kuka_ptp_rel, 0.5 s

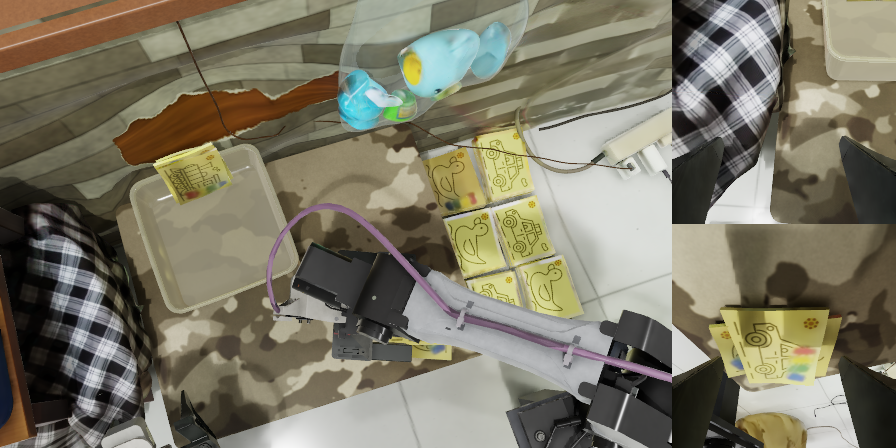R joints 48 107 75 -56 1 -20, 222 -87 57, 4 2 -100, 93 -38 3, 87. L joints -55 22 15 -29 -53 -30, 196 251 121, 94 7 -35, 8 -100 0, 87. Camera 180 14 948, 20 -7 -98, -31 -95 0

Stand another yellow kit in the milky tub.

R: PTP_REL {A1 0.00, A2 0.18, A3 0.29, A4 -0.19, A5 0.09, A6 -0.11}
R: GRIP(87.0)
